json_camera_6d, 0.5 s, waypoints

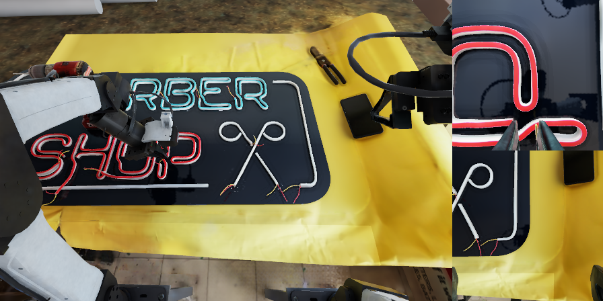R 275 -56 324, 1 7 100, 100 -1 -1, 98. L -170 6 591, 46 44 77, 1 87 -50, 16. Camera 566, -1 -52 -86
{"right": {"position": [0.275, -0.056, 0.324], "rotation": [-0.008, -0.998, 0.066, 1.000, -0.008, -0.012], "gripper": 0.098}, "left": {"position": [-0.170, 0.006, 0.591], "rotation": [0.889, -0.233, -0.395, 0.007, 0.869, -0.495], "gripper": 0.016}}

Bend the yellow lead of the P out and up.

{"right": {"position": [0.275, -0.056, 0.324], "rotation": [-0.008, -0.998, 0.066, 1.000, -0.008, -0.011], "gripper": 0.098}, "left": {"position": [-0.174, 0.010, 0.586], "rotation": [0.887, -0.288, -0.362, 0.064, 0.852, -0.519], "gripper": 0.016}}
